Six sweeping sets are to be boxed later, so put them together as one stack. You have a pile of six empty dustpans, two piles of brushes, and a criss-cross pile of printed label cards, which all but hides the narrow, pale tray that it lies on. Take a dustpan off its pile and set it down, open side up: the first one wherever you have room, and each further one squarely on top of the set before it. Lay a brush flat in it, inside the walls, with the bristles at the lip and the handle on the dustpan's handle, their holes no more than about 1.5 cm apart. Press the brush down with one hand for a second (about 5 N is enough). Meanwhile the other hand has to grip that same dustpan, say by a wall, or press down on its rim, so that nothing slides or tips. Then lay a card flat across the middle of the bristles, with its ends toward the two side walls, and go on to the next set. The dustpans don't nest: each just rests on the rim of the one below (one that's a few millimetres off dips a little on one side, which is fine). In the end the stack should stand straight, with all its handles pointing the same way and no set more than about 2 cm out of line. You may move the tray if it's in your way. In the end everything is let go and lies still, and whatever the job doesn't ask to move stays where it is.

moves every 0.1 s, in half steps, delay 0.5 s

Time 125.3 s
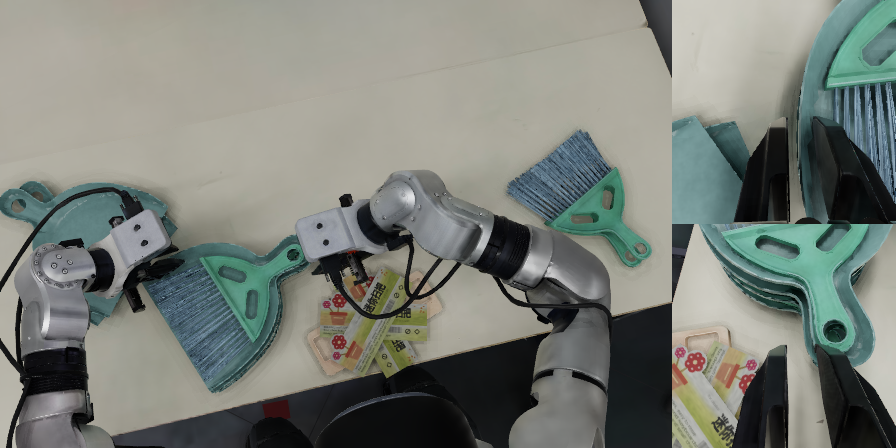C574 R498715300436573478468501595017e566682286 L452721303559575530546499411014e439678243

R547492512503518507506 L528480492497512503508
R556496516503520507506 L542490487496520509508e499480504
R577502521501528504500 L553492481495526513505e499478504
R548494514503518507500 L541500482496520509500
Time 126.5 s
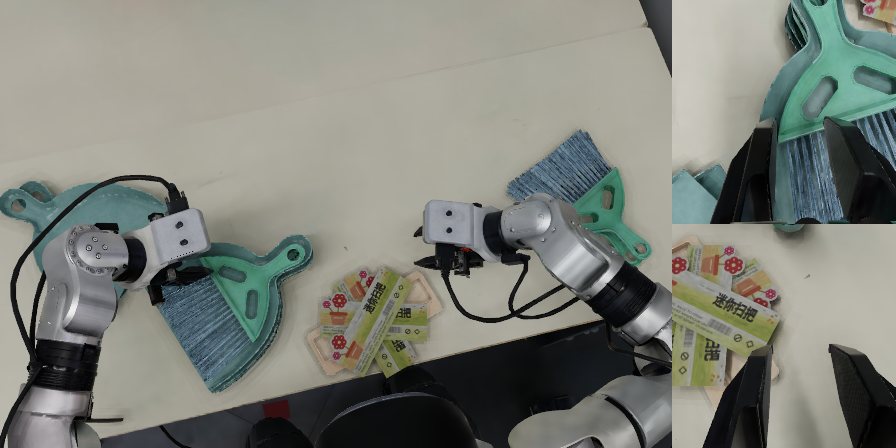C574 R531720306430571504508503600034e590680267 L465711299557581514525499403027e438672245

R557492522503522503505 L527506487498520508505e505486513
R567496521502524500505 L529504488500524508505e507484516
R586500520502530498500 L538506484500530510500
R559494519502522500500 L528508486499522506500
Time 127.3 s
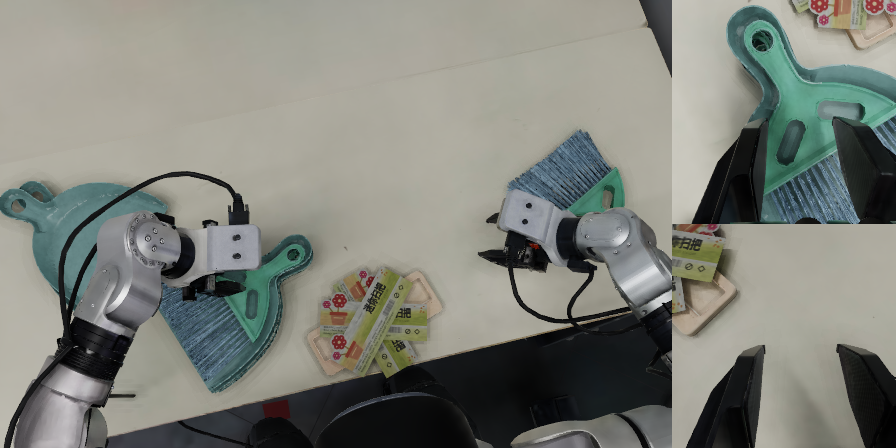C574 R554722310434572522534502594043e596676256 L476711295550587499499499400037e440669249

R563492513500522498500 L523506491501522506505e509486514
R571494511498524498500 L524506491503524507505e511484517
R590496511499530496500 L530508486503530507500
R563494510500522498500 L523510487499522504500
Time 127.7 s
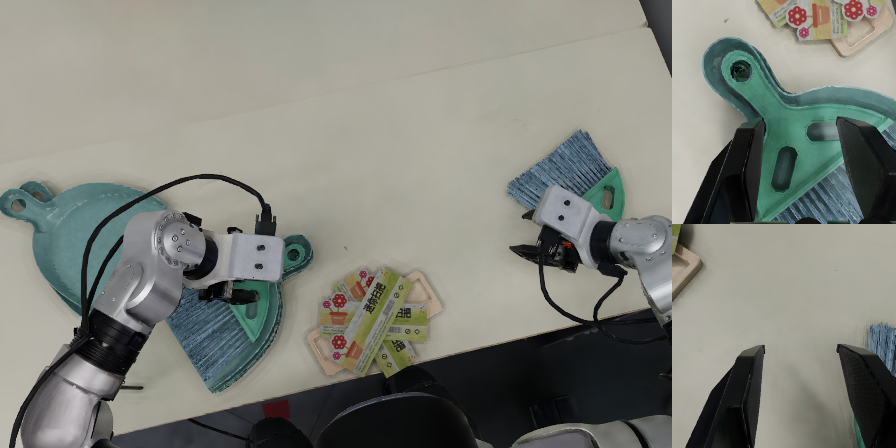C574 R565722313438572531546501589043e598674253 L481712294546589493485499401042e442669252

R564494508498522498500 L521506490503522507505
R572494505497524497500 L522506492503526507505
R591496505497530495500 L526506491505532507500
R589494503497530495500 L531508490504538509500e521486525
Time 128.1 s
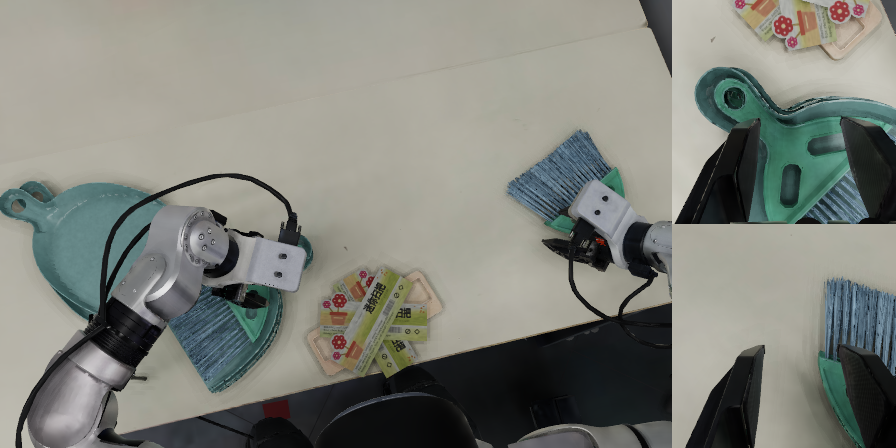C574 R576722314444573538557501582043e598673251 L484712292540591488472499404046e443667255

R583492504497528495500 L531508490508540510500e525480528
R555494500497518495500 L532512486506544510508
R531496500499510496500 L532516484504546509508
R513498497 L531514488506548510508
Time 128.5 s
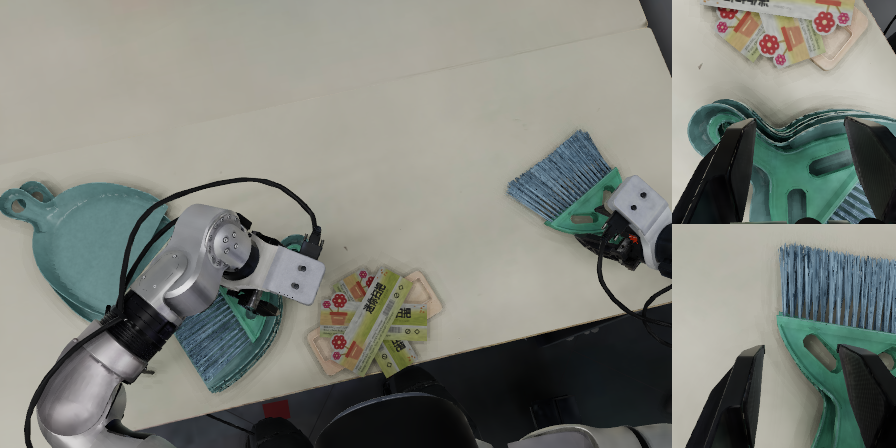C574 R588722315450575544568502573043e598673250 L488713290536592483458499409051e446666258

R509498498 L526512493509546508500
R509498496 L524510493509546508500e530486523
R508496500 L526510495509546506500e532482523
R504496499 L524512495509546506500
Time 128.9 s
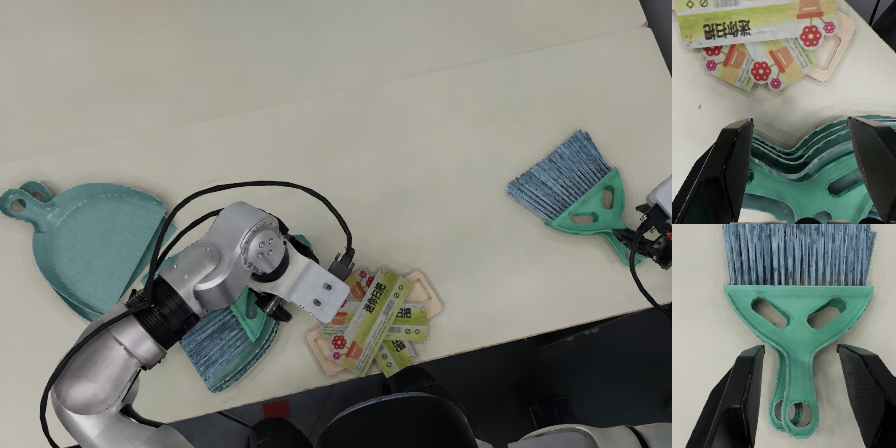C574 R597722316457576549576501565043e598673250 L494714288526594478437500422058e450665262

R502498500 L524516491507546504500
L522514494509546504500
L523512497509546504500
L521510498509546504500e535486518
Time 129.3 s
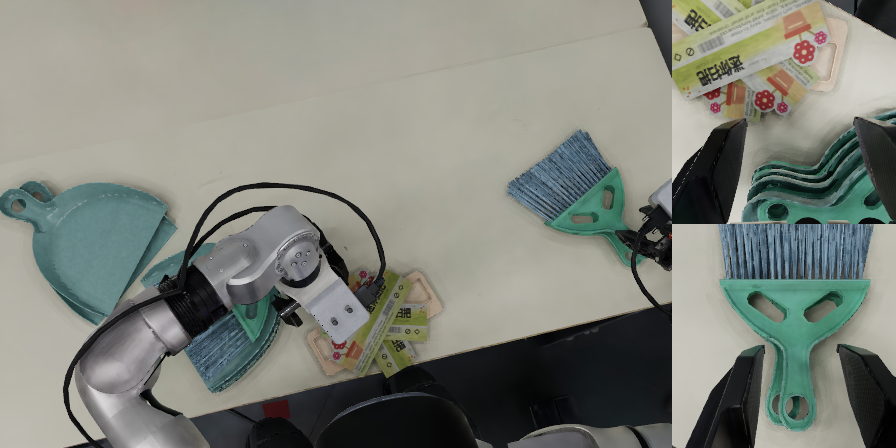C574 R598722315458576549576501565043e598672250 L499715288515596478418500443062e455664266

L520510500509548504500e537484516
L517512498508546502500
L517516496506546501500
L517514498508546502500
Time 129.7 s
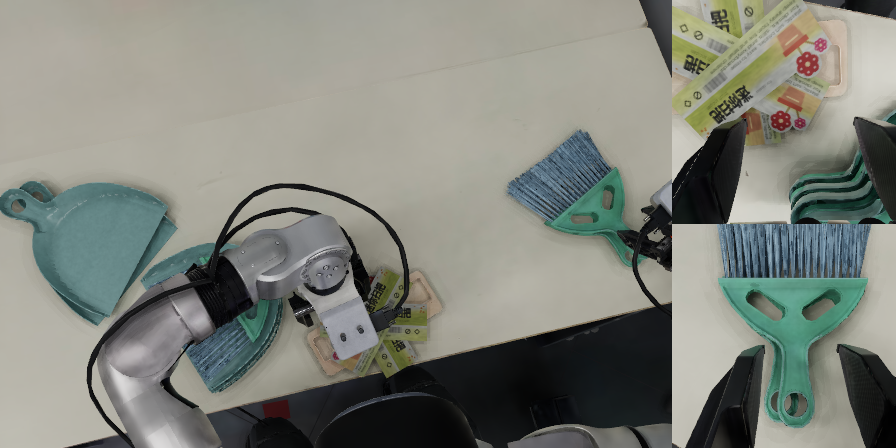C574 R598721315458576549577501564043e598672250 L503718286508597478406500467062e460663269

L518514500508548500500
L516512501508546500500
L516510501508544500500e529494506
L512506501506532499500e523492505
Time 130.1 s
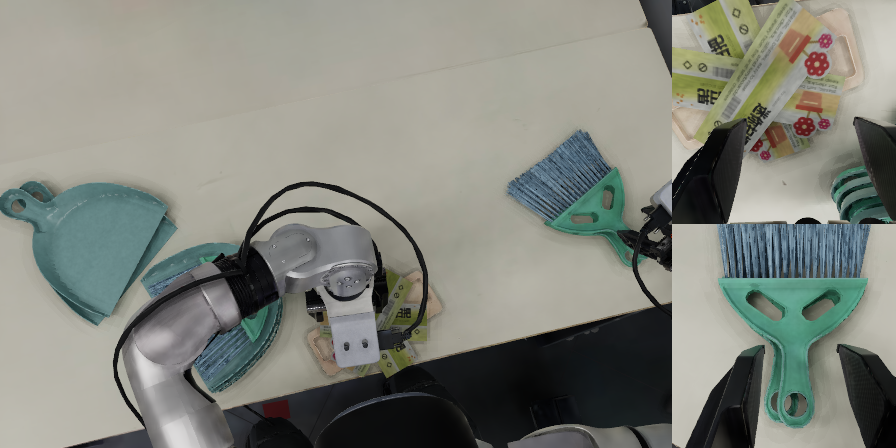C574 R598721315458576549577501564043e598672250 L507719286501598482400500493062e466662272

L508508500506530499500
L509512498504532499500
L511510498504530501500
L511508498504528499500
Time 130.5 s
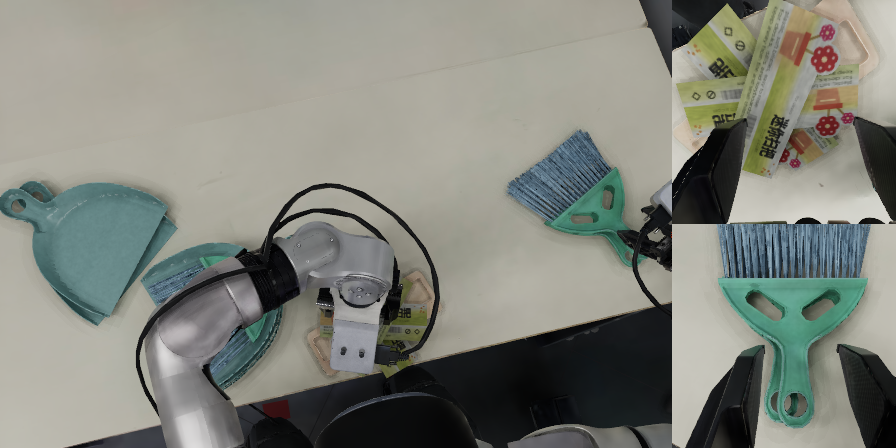C574 R598721315458576549577500564043e598672250 L511721285498599487402501521062e470663273

L510506500504526499500
L508504500502518498500
L506504499500510500500
hold
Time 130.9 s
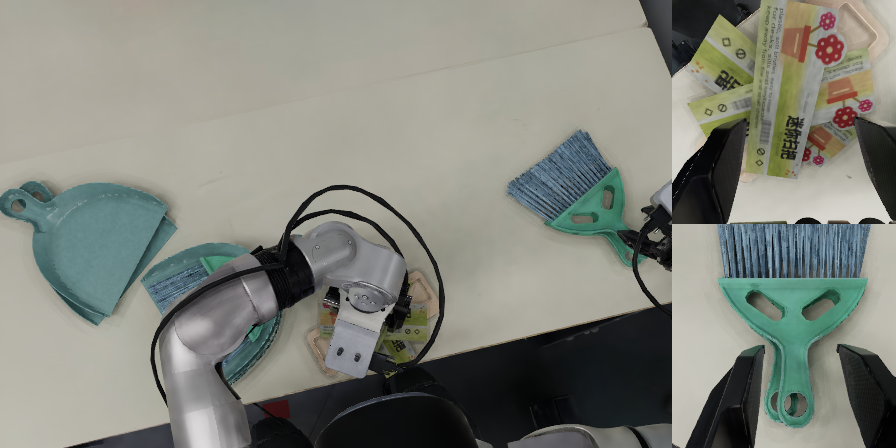C574 R598721315458576549577500564043e598672250 L512722285496599490408500538062e474663274

hold
hold
hold
hold
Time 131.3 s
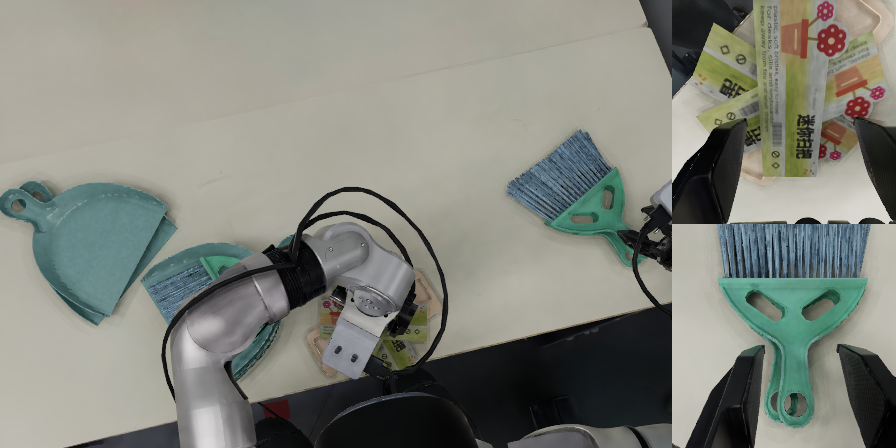C574 R598721315458576549577500564043e598672250 L513723285495600493412499548062e476663274

hold
hold
L504514499
L506528499500502500500
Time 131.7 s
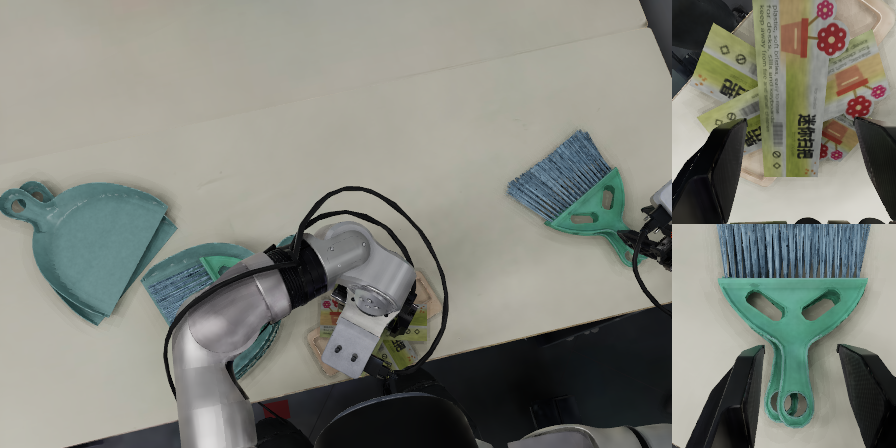C574 R598721315458576549577500564043e598672250 L514723285495600492413499549062e476664274

L506534501
L501534504
L497528503
L497522503
L497516503
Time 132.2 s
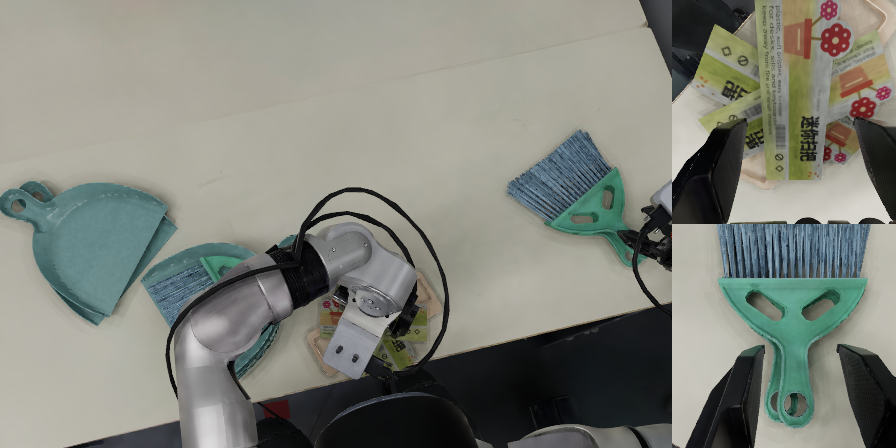C574 R598721315458576549577500564043e598672250 L515725284495600491413500549062e477665275

L498512502
L496508501
L496508499
L496506499500500502478
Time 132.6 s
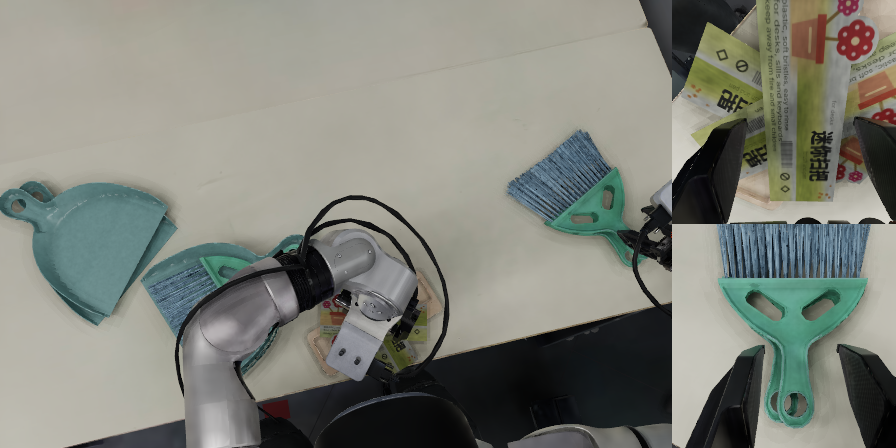C574 R598721315458576549577500564043e598672250 L515730285496600492413501549062e478668275

L496506499500500502478
L501506496498500500487
L501506494498500500494
L501506494498500500494
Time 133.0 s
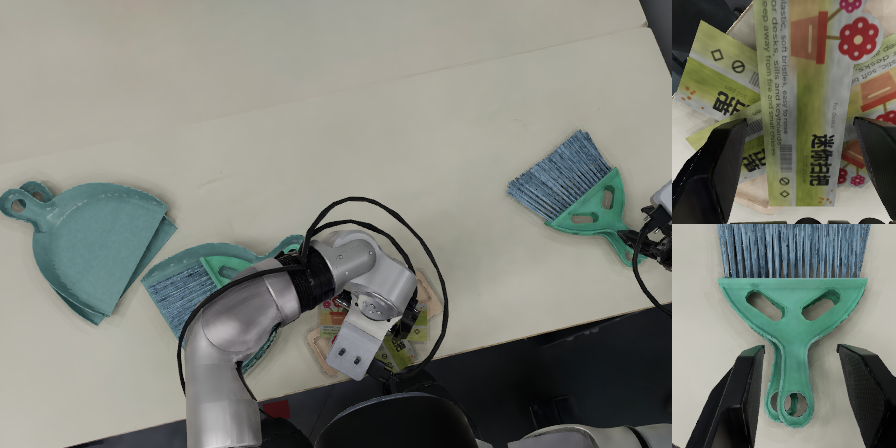C574 R598721315458576549577500564043e598672250 L515731285496600492413500550062e478669275

L501506494498500500494
L501498494498500500504
L501490494
L501468494
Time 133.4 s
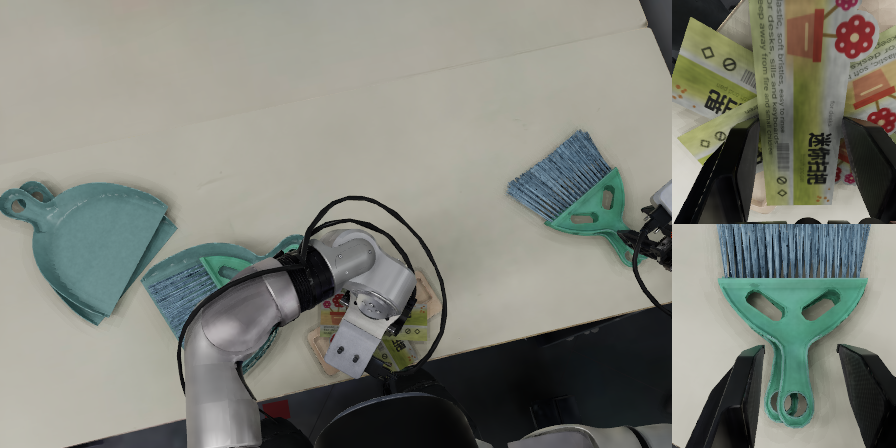C574 R598721315458576549577500564043e598672250 L515731286495600493413499550047e478668275

L499446496
L499456496
L502478492
L502496492
L501496496
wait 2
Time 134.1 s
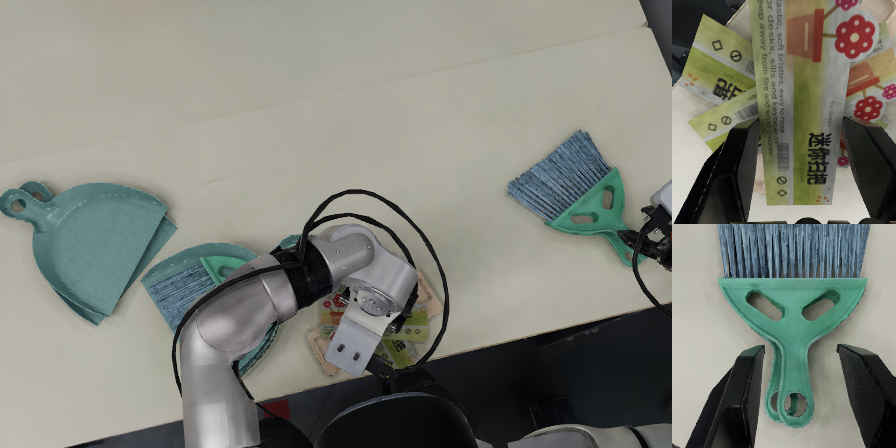C574 R598721315458576549577500564043e598672250 L515724286495600493413499549047e477666275

hold
hold
hold
L480486500502488500500
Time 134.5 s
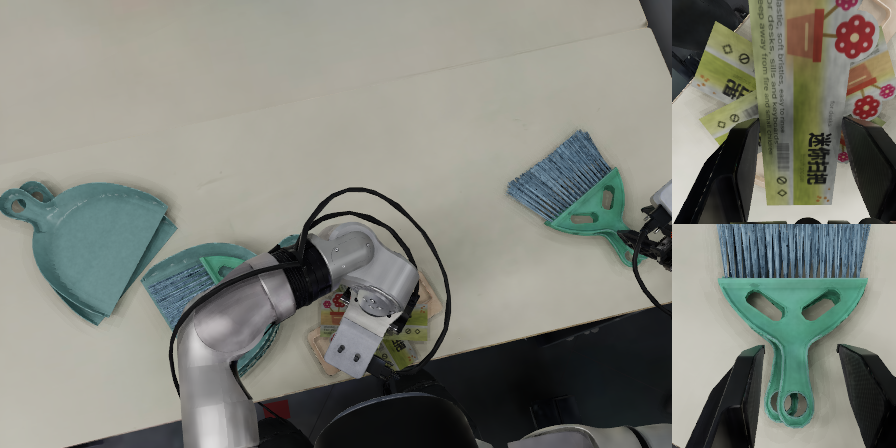C574 R598721315458576549577500564043e598672250 L515724285495600492413500550047e477664275

L459470499502478500500
L440460495502466498500
L435460490502464500500
L455476490500474500500
L455482488500474502500
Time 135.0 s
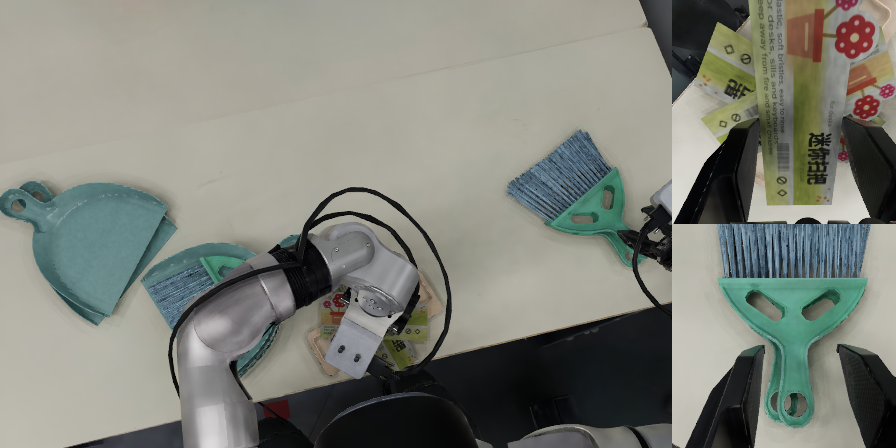C574 R598721315458576549577500564043e598672250 L514723285496600493412500548047e474663274

L444484492500468502500
L425482496500460502500
L430488493498460502500
L430494493498460502500
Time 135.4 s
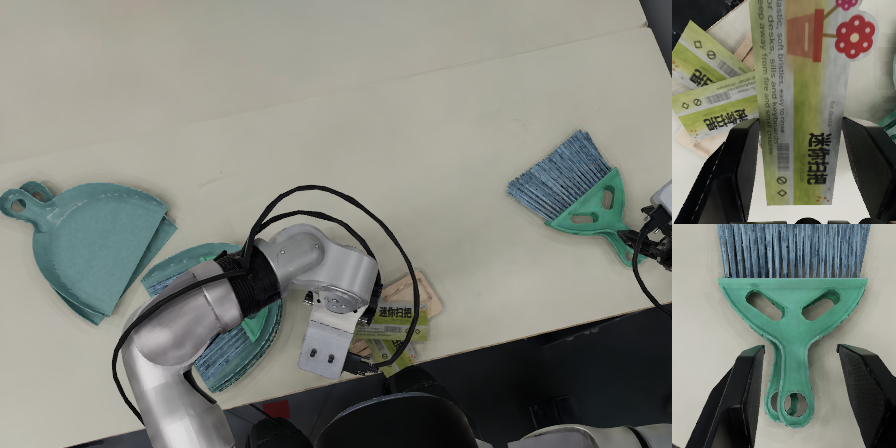C574 R598721315458576549577500564043e598672250 L502716286497600495404499528047e463658270

L430500493498458502500
L429504495498458502500
L431508495496458501500
L433508496494458501500
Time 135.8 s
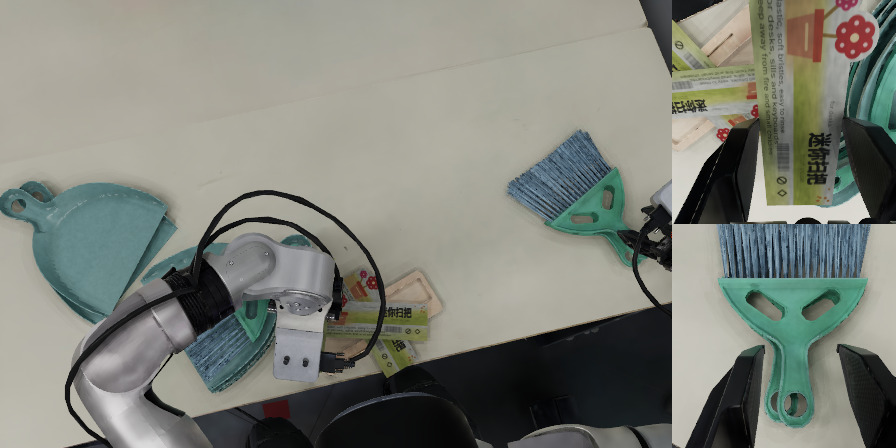C574 R598721315458576549577500564043e598672250 L491712285498600495400499507047e454655264

L433510496494458501500
L431510499494456501500
L431510499494456501500
L438510501494462499500
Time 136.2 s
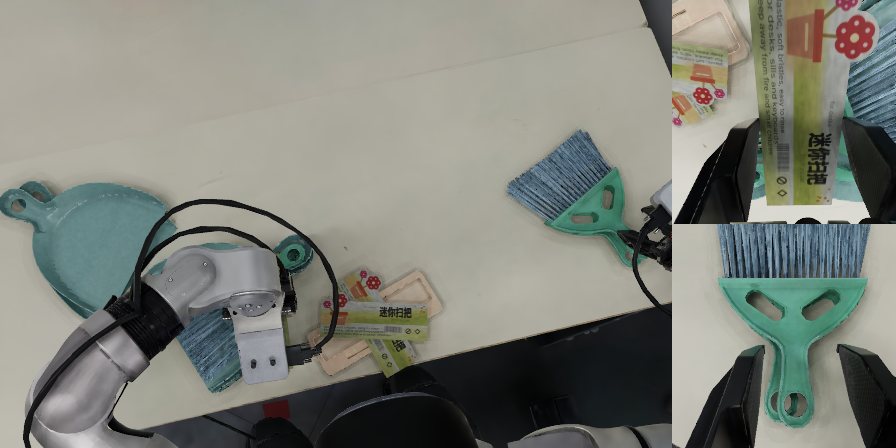C574 R598721315458576549577500564043e598672250 L479711285499600495402498481047e446654256

L447510501496466499500
L467522499496480501500
L484532499498490502500
L494536499
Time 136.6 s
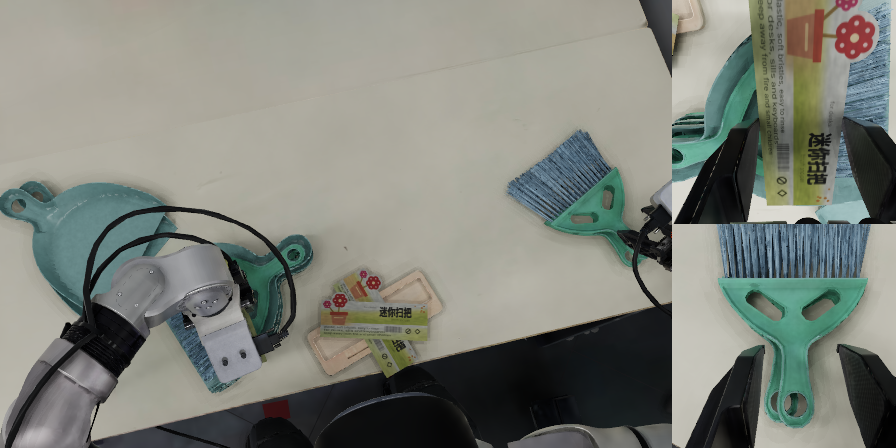C574 R598721315458576549577500564043e598672250 L467712284501600492410498457047e442654250

L492532500
L494524499
L494518499
L494512499
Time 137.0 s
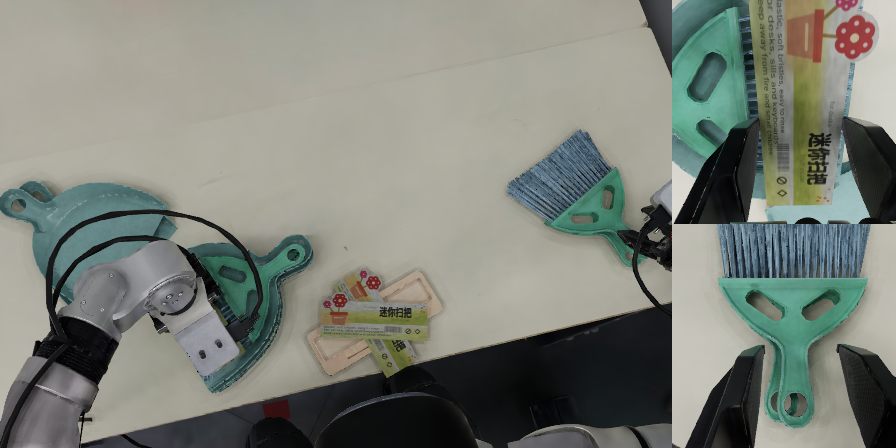C574 R598721315458576549577500564043e598672250 L461715284503600491417497445047e441655247

L496508499
L496508499
L495506497
L495506497498498502514
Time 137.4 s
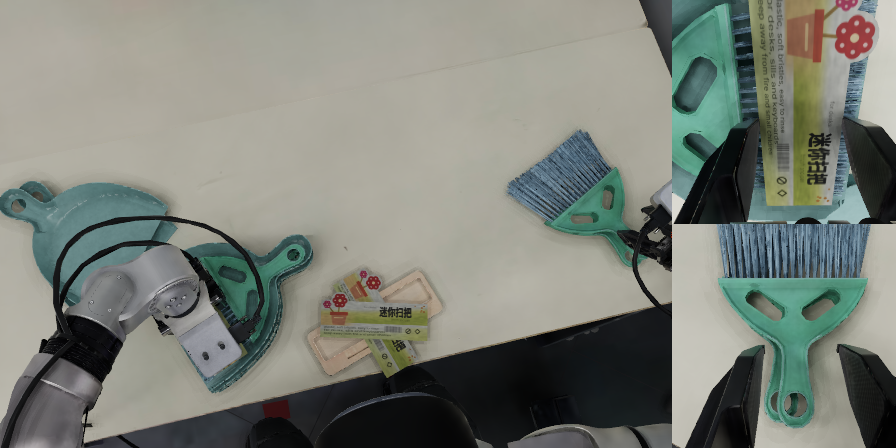C574 R598721315458576549577500564043e598672250 L461718284503600491417498444047e441657248

L496504499498498502510
L496504499500498500505
hold
hold
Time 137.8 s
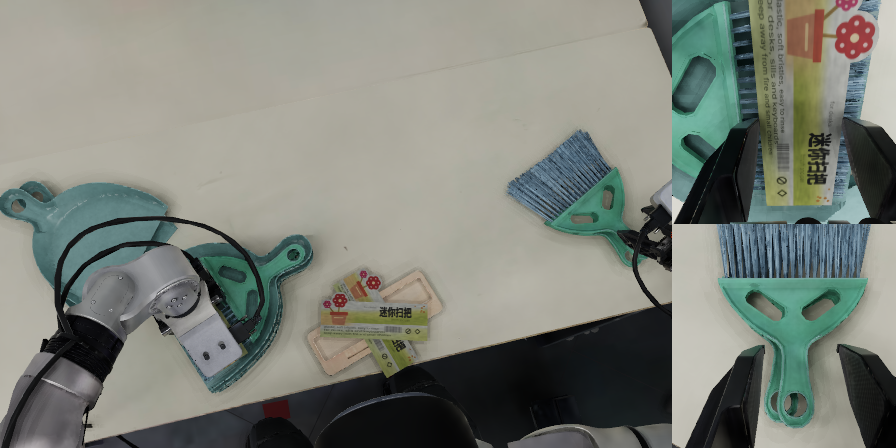C574 R598721315458576549577500564043e598672250 L461719284503600491417497444047e441657248

hold
hold
L502490500
L500480500
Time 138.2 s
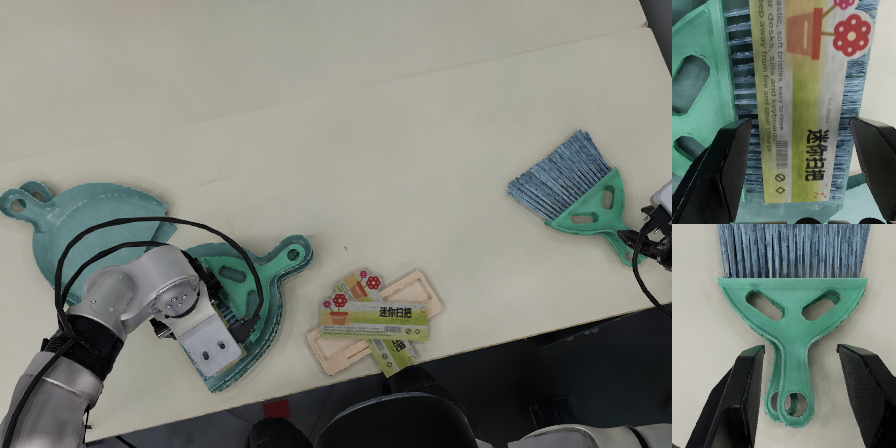C574 R598721315458576549577500564043e598672250 L460719284503600491418497443056e441657248

L502454500
L504436499
L506450501
L506476499
L506494499
L503496503
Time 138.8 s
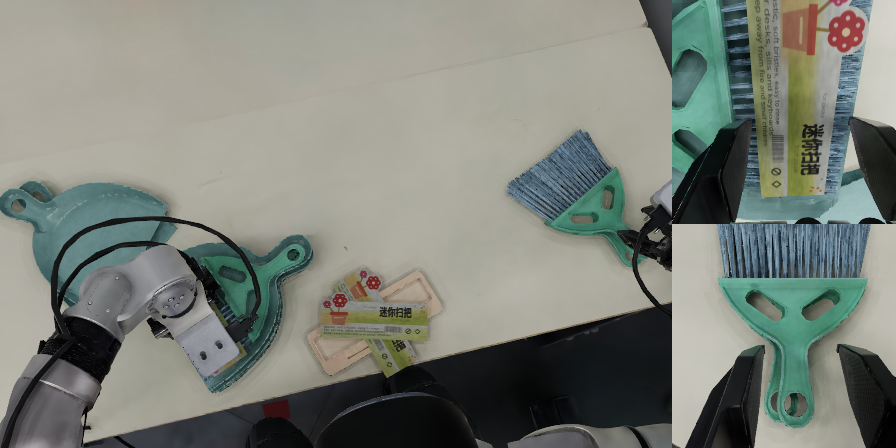C574 R598721315458576549577500564043e598672250 L459717284502600491418496443056e441656247

L503496503
L503496503
L503496503
hold
